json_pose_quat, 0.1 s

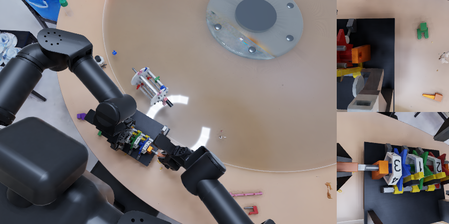R 222 -158 114, -15 47 -87, 99 0 -17, 14. L 217 25 130, 11 0 -99, 99 0 11, 100. Camera 162 -221 1010, 26 16 -95, 52 -85 0
{"right": {"position": [0.222, -0.158, 0.114], "rotation": [0.232, -0.697, -0.669, -0.113], "gripper": 0.014}, "left": {"position": [0.217, 0.025, 0.130], "rotation": [0.041, 0.706, 0.706, 0.041], "gripper": 0.100}}

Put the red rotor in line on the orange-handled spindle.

{"right": {"gripper": 0.000}, "left": {"position": [0.218, 0.024, 0.137], "rotation": [0.044, 0.705, 0.706, 0.042]}}
